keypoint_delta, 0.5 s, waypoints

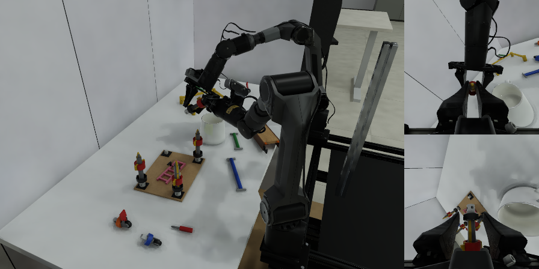R -32 494 935, -49 78 -38, 74 61 29, 49. L 19 452 901, -55 7 83, 71 57 42, 14. Camera 643, 0 55 84, 100 0 0

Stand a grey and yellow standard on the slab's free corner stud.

R526459521497497499503502501 L500500500494495496506505503
